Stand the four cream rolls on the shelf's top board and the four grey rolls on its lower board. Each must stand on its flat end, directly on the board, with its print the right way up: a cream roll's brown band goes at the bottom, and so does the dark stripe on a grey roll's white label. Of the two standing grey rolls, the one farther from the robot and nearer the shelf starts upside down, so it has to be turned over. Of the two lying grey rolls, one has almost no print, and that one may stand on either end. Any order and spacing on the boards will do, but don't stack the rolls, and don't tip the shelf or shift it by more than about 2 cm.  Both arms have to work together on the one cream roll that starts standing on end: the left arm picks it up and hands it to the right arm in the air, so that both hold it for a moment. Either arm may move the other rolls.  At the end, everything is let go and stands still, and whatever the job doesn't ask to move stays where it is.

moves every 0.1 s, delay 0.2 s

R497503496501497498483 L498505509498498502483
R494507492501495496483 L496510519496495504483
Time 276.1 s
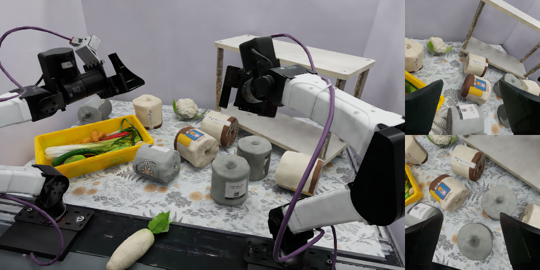C531 R526584421495546589598519496091 L450572439556499583577463448091

R491513485502490493488 L493520535492492507488
R487514479505486490500 L490524547489490509500
R487515475507482488500 L488523556487489510500
R486515474509481487500 L488519558487491510500
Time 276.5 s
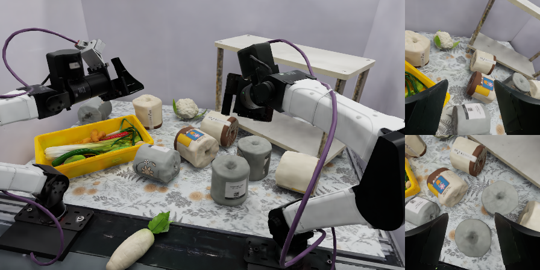C531 R524589417492548587599516501074 L448579446550508586582464456075

R487513477509480487500 L488517559488492510500
R486513478509480486500 L488517559489494509500
R487512481509480486500 L487516560490495509500
R486512482509480486500 L487516561490496508500
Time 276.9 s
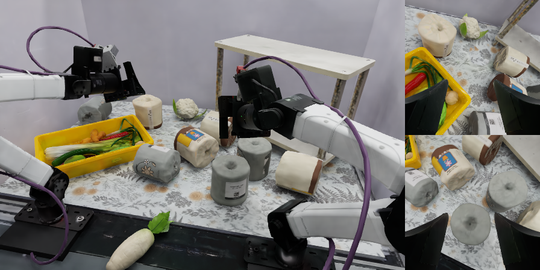C531 R521596408480547586598506520074 L444591463537529588591467473075

R487513483509480486500 L487515563491497507500
R486513484509480486500 L487515564491497507500
R486515487509481487500 L486515564493498506500
R487517489509483488500 L485516564494499506500
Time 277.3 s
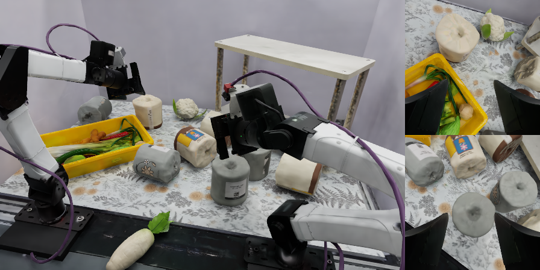C531 R517603400466545583590490543074 L438601486525547585595473487075

R490516493508487491500 L485516558496500505500
R492513496507491495500 L487516552497500504500
R494503501506495498500 L492514537
R496496503505498500500 L495511526
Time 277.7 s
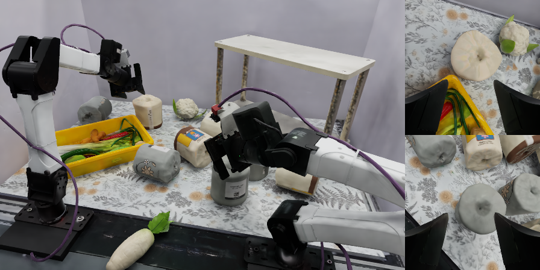C531 R514611395457547578579478557074 L433610506518555581597478494075

R496491504505499502500 L498502514502503500500
R496491503505499502500 L500493511504503500500
R496492503504499502500 L502485511505502499500
R496493503504499502500 L502483511506502499500
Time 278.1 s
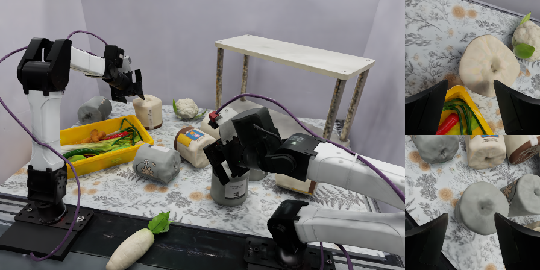C531 R514613395456546577577475559074 L430618511516560579598480495075

R497494503503500501500 L502484510506502499500
R498496502 L502486510505502499500
R500498501 L502487509505502499500
L501489507504501499500
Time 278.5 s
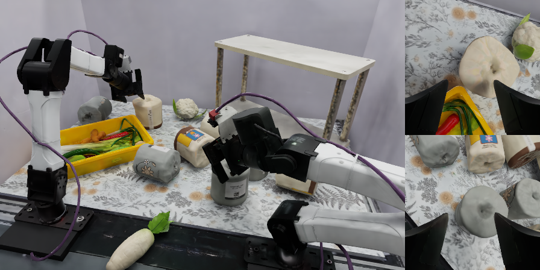C531 R513611396455544578577475559074 L430617512517559579598480495075

L500496504
hold
hold
L500502499
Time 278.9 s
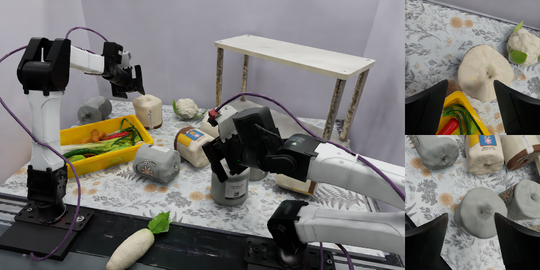C531 R513611396455543579577474558074 L431613514518555581597479492075

L500502499
L500502499
L500502499
L500502499
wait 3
R498509504
R495516509500500498500
R493521511
R492520512501499498500
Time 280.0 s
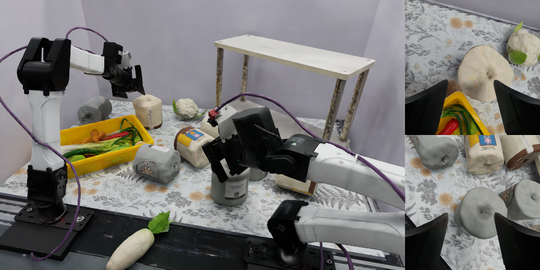C531 R513612396455543579577474558074 L431613514518555581597479492075

R492513509503499501500
R492509507504499503500
R492506507503499504500
R492505507503499503500
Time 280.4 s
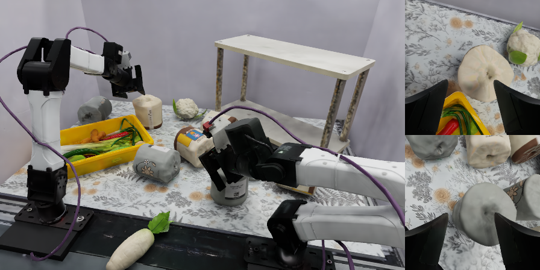C531 R512621398458546578576471558074 L431613514518555581597479492075

R492504508502499503500
R492504509502499503500
R493504508502499503500
R494507505501498502500
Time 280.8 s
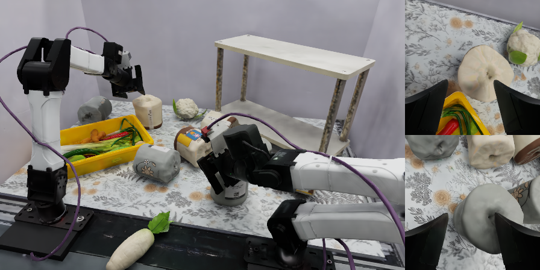C531 R511624400458545579576470558074 L431613514518555581597479492075

R495505502501498502460
R497504501500498502460
R498505499499499501460
R498507498498498500460
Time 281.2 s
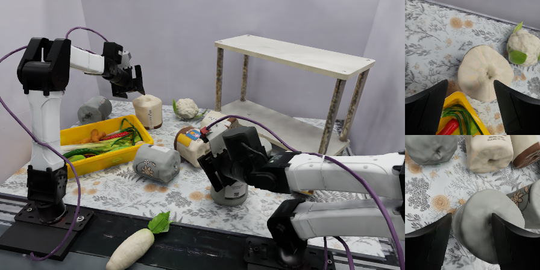C531 R510624402458542580577470557062 L431613514518555581597479492075

R498506497497498500462
R498506498497498500462
R499506498498499500462
R499506498
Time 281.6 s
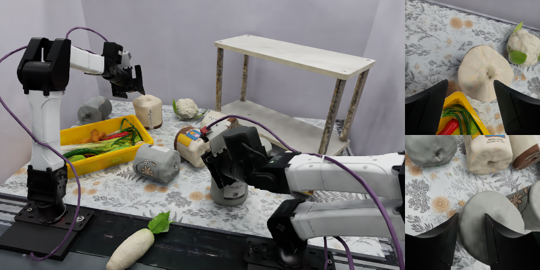C531 R510624402457541581577470556039 L431613514518555581597479492075

R500498497
R500491497
R500479497
R501467497
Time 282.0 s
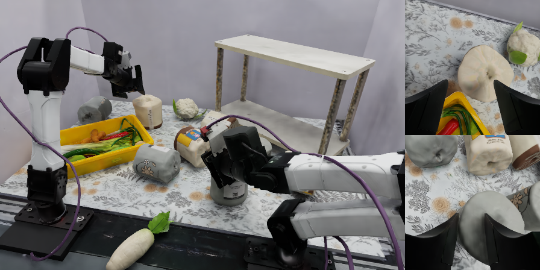C531 R509624402457541580577470556039 L431613514518555581597479492075

R501460498
R500453501
R498456504503501504490
R498462505505502505490
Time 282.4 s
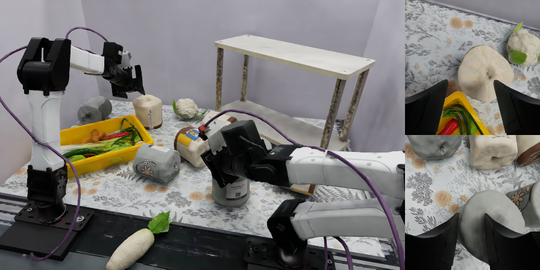C531 R510623400457548577574470560038 L431613514518555581597479492075

R498468506505502506490
R498470506506502506490
R497468507507502506490
R496467508507503507490
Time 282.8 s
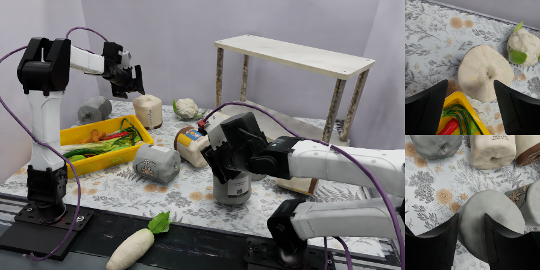C531 R510620399457551575573470562038 L431613514518555581597479492075

R496468508507503507490
R498475507506503505490
R500487505504502503490
R500495503
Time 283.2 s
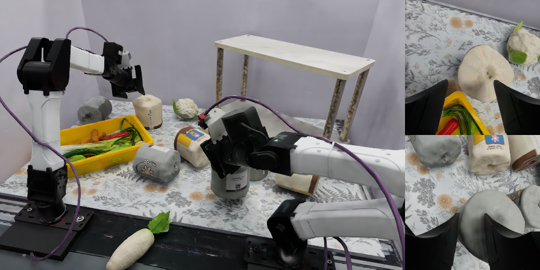C531 R509614400456547577574471560038 L431614514518555581597479492075

R500498502
R499499502
hold
hold
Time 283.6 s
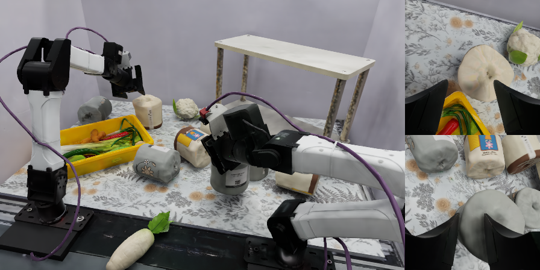C531 R509612401456544578576471559038 L431614514518555581597479492075

hold
R500502500
R501503499
R501503499
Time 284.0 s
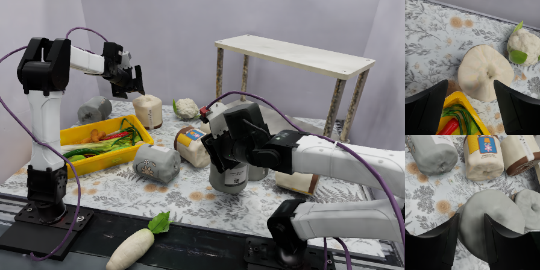C531 R509611402456543579576471558037 L431614514518555581597479492075

R501503499
R501503499
R497493499498499499490 L501505508
R493483499497497499490 L503510515501500501500
R486466500494495500490 L503513517
R479454501492492501490 L504508517504500501500
R477449506492492501490 L503498516507500500500
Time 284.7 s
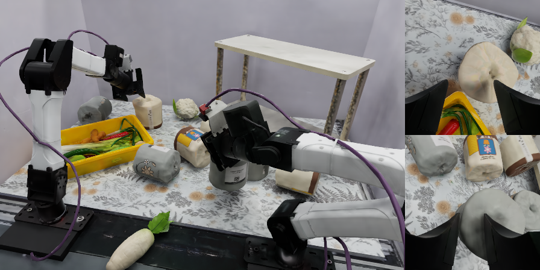C531 R508609402456543578576471559036 L431619514518558579598479493075

R478451509493493500490 L502501512505500500500
R484457521496497498490 L501503513505500500500
R489457531499501497490 L502505513504500500500
R499462544504507495490 L502506512503501500500
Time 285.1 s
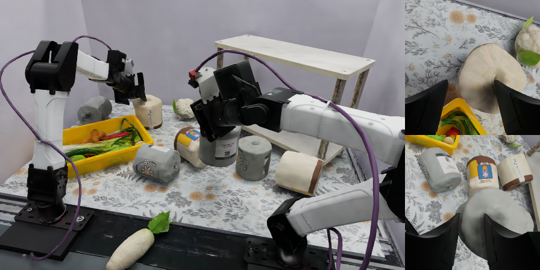C531 R501591407452545575574475562036 L431622517518558580598479493075

R507466552509511494490 L502507511
R518475554512515493490 L502509509
R525477557514518493490 L501511507
R532477556516521493490 L501510505501500501460
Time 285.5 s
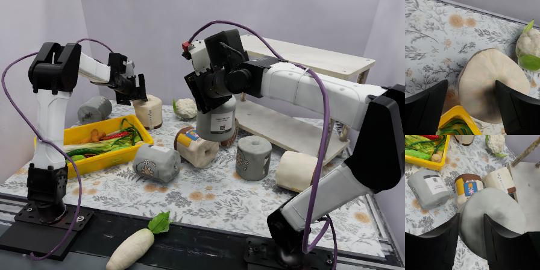C531 R500580422461545580579472555036 L432624520518555581597479492075

R535476555517522494490 L500508503500500501460
R540479550518523494490 L499507501499500502460
R544481546518523494490 L498509499498500502460
R549486540517524494490 L498509499498500502460
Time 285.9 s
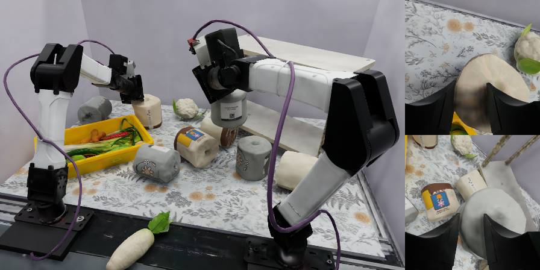C531 R509579438482538591586461534036 L433624521519553583597478491042

R552495535515525494490 L498509499498500502460
R553506527511524493490 L499509499498500502460
R551514521508523493490 L499508499
R548515514507521494490 L499502502
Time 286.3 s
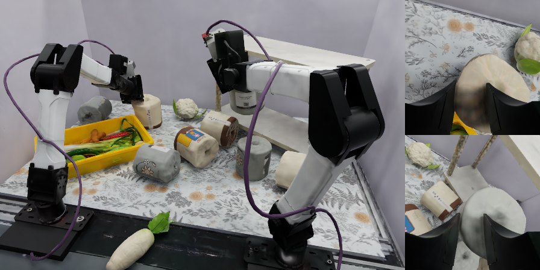C531 R524576452507524597589454505035 L433624522519553583597479491041

R546514510507520494490 L499495504
R547515505506520495490 L500484507
R549518502506520495490 L501474510
R556523497505522495490 L502463512
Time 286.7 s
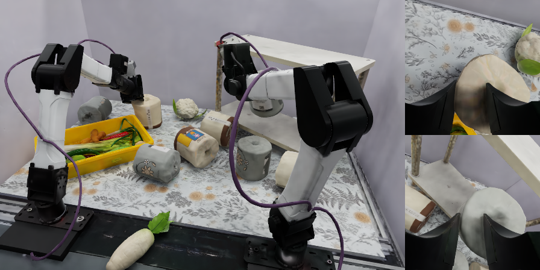C531 R538581457529517594585450483035 L433625522519554582597479491040

R561528494505524494490 L503453514
R562531489504525495490 L503447514504500499490
R560531486504524495490 L505441515507500497490
R550525485503520496490 L505446513508500496490
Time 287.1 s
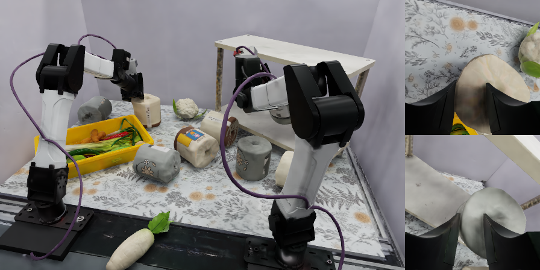C531 R556588458550511586577449461035 L432624524516561578598483493040

R541520487503516497490 L506454510509500496490
R530515491502511497490 L505461508508500496490
R523515495501508498490 L505464508509501496490
R517516498499504498490 L505463509509501495490
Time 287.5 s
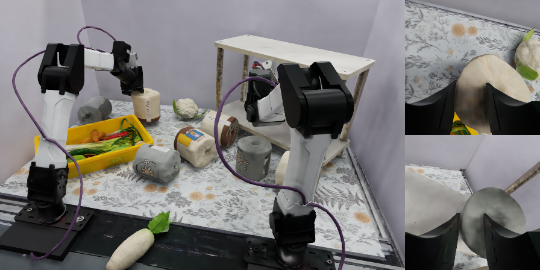C531 R572596455568506573565449444035 L432619526515562577598483494040

R513517501498502498490 L506459511511501495490
R509518502497500498490 L507459511511501495490
R506519504496499498490 L506464509510501496490
R504520505495498498490 L505471506508501496490
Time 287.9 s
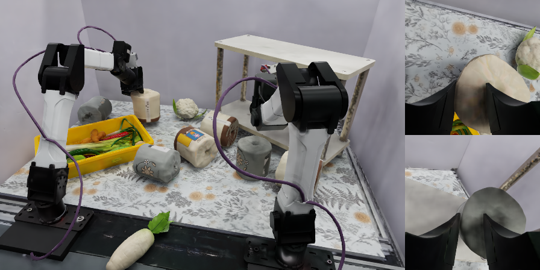C531 R578598455573503568560451437035 L432618526515562577598484494040

R503520506495497498490 L504476503506500497490
R502516505496497498490 L503479501505500497490
R500511503496497498490 L502482501504500498490
R498507501496496499490 L500487501503499498490
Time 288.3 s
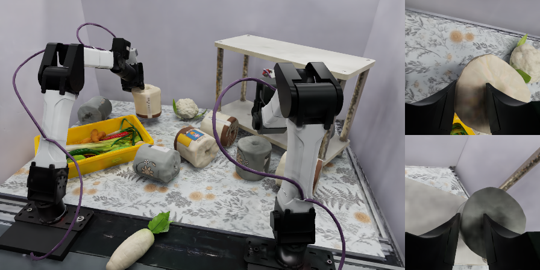C531 R580602456575503567559450436035 L433614528517558580598482492040

R497506501496496499490 L500495500
R497506500496496499490 L500503500
R497506500496497499490 L500507499
R498506499496497499490 L499507499
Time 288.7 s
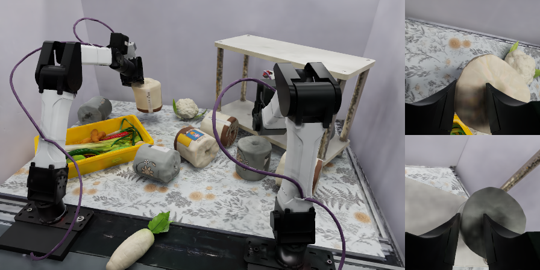C531 R581603457574503567559450437035 L433608528518554582598480492040

R499506498496498499490 L499507499
R499505498497499499490 L498507499
R500502498 L499507499
L499507499
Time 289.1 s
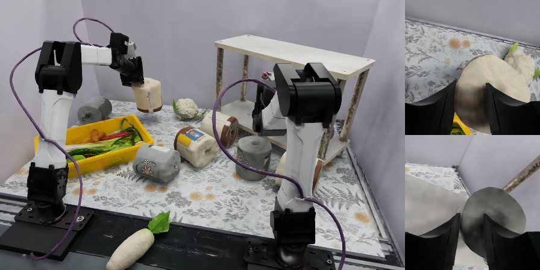C531 R580604457572504569561448439035 L433608528518554582598480492040

L499507499
L499506499
L499506499
L499506499
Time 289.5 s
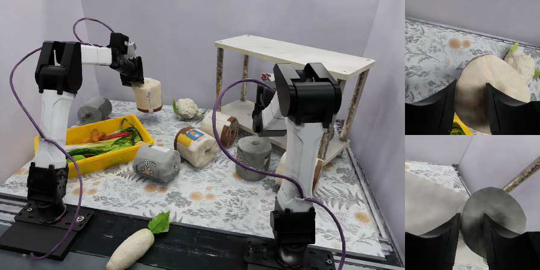C531 R580604457572505569560447440035 L433608528518554582598480492040

R500499500501500500530 L503497496499503502490
R500498500501500500530 L508488493499506502490
R500498500501500500528 L519477485500512503490
R499498500 L528465479501519504490
R499497500 L540458470503525505490
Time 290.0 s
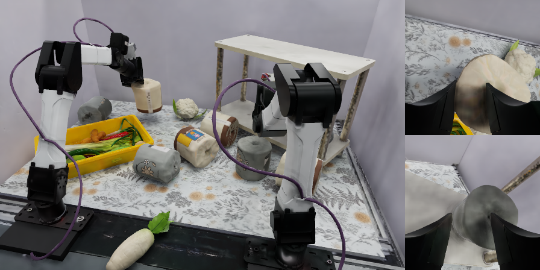C531 R580604457572505569560447441062 L433608528518555581598480492040

R499497500 L548451462504530505490
R499494499502500500500 L551448456506532505490
R499492499503500499500 L550449453507533505490
R498491498504500498500 L547455451507533505490
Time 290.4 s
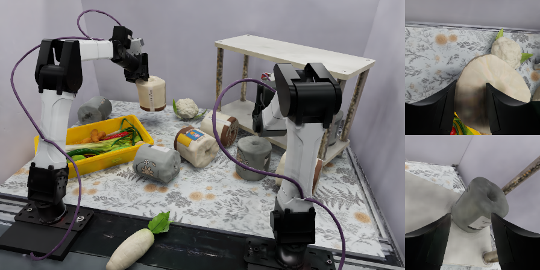C531 R580604457572504569560447440063 L443602521530557576595484474040

R498491498505500497500 L545462450506533505490
R497492497505500497500 L544467448505532505490
R497492497505500497500 L544469447505533505490
R495492494504500497500 L543471444506533505490
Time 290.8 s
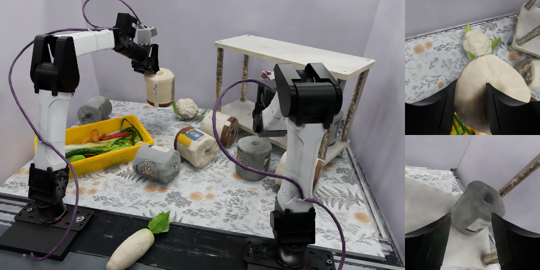C531 R580601456572500569559448438063 L456590509549555568585489448040

R493493492503500497500 L542471442506533504490
R487494485502500498510 L540474441506533504490
R480494479502500499510 L539475440506533504490
R472494478500497499507 L537478440507533503490
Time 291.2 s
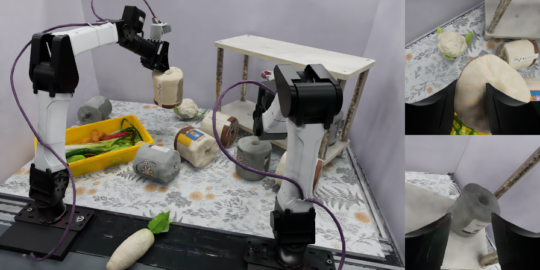C531 R580599454572496569558448436065 L469585495563555554568495427040

R468494480498495499500 L535483439506533503490
R465494490495489497500 L533487439506533503490
R463497498491484496500 L532490440505533503490
R461501506488479494500 L531494442505533503490
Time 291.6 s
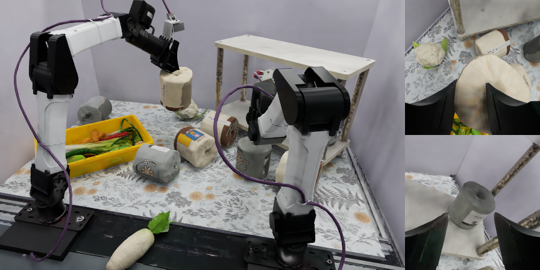C531 R572595448569493572560449438073 L480580481574555538545501411040

R458504512485476493500 L530496442505534503490
R455506515484473493500 L526502448505532502490
R453508516483472492500 L524508453503530502490
R451505516484471493500 L518513463502525502490
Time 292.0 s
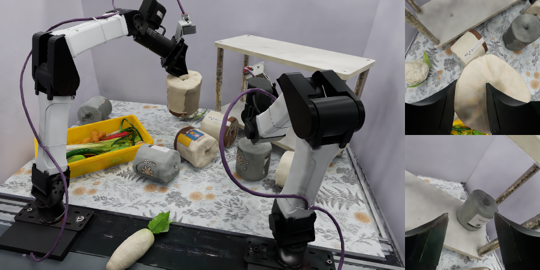C531 R563590448556493583567445450073 L489578466580557520519507402040

R449501516485470493500 L514514470500521502490
R447496514486470494500 L510512479499515502490
R446492513487470495500 L507512485498511501490
R446491509488470495500 L506511489497508501490
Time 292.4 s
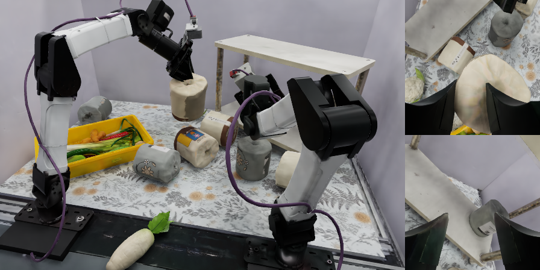C531 R552591451533502594573436476073 L494579458582557507500512401040

R447492506487470495500 L505512490496507501490
R447493502487470495500 L505512490496507501490
R447492499487470495500 L505512490496507501490
R447491495487470495500 L505511491496506501490
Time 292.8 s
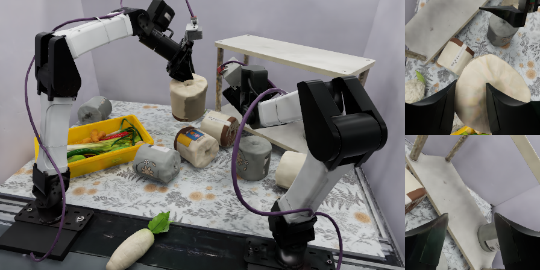C531 R540587453507511599573432502073 L494579457582557506497514401040

R448491492487470495500 L504509493496504501490
R449491489487470495500 L502504495498502500490
R451491486487470494500 L500499498
R452492483486470494500 L499497500
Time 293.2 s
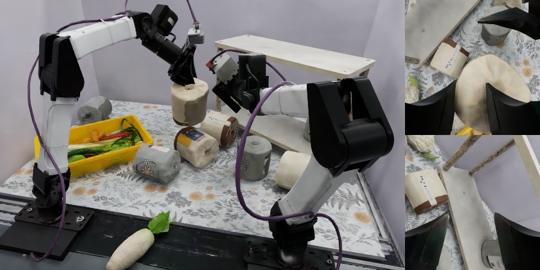C531 R527583452482520596566430527073 L495582455581559500492510401040

R453492480486470494500 L499497500
R454493478487470494500 L499497500
R455496476486469494500 L499498500
R457500475486469494500 L499498501
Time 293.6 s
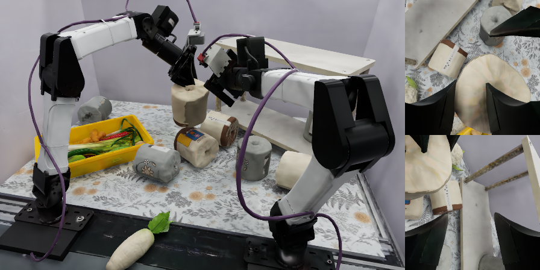C531 R516578448459530586553431549073 L496583454581558498491509401040

R457502475485469494500 L499498500
R457505473485469495500 L499498500
R457506472484469495500 L499498501
R458508473485470496500 L499496501
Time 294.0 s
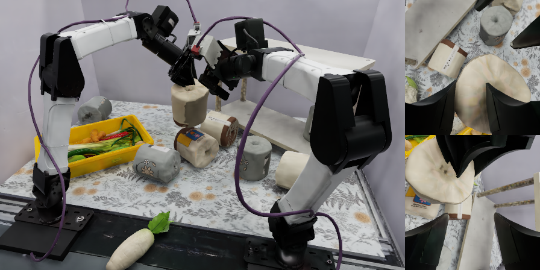C531 R507573443440538570534433566073 L496583454581558498491509401040

R459509474486472497500 L499495501
R463513479488477498500 L499495500
R466515482489482499500 L499496500
R475512488492488499500 L499497500
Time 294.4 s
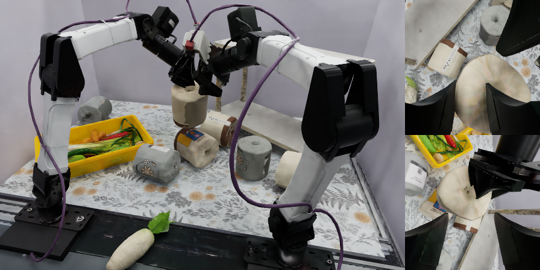C531 R497572437427546550514439578073 L496583454581558498491509401040

R482508492494492500500
R488504495495495500500
R490501497496496500500 L499502501
R491502497496496500500 L500502501
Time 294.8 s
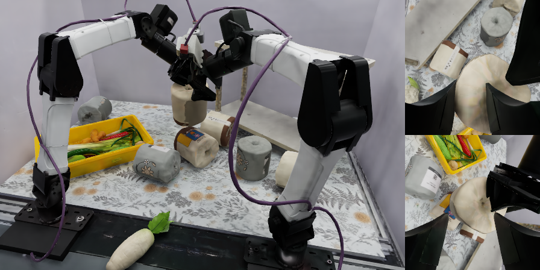C531 R492575434423549540506442581073 L495582454582558499491511401040

R491502497496496500500 L500502501
R492504497496496500500 L499502501
R495504497497498500500 L500502501
R497502498 L499502501
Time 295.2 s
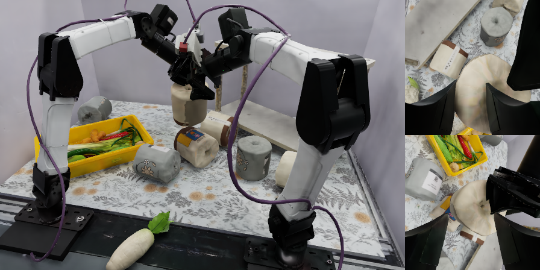C531 R491574434422549538504443582073 L495582454582558499491511401040

hold
hold
hold
hold
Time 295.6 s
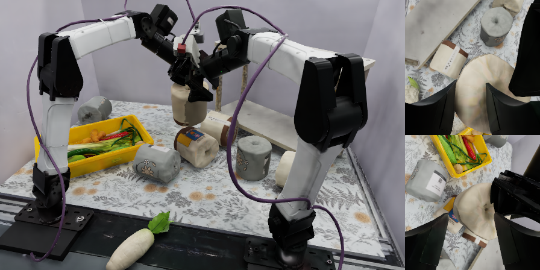C531 R489575434421550536503445584073 L495582454582558499491511401040

hold
R498502503499499503492
R496506505497498506492
R494510507496498508495
R494516509495499508500
R497523509494500506500
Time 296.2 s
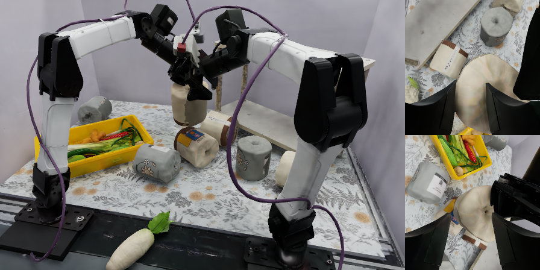C531 R488575433419548534502445584066 L495582454582558499491511401040

R500527509495501504500
R500526509496502502500
R500525509497502501500
R499523509498502501500
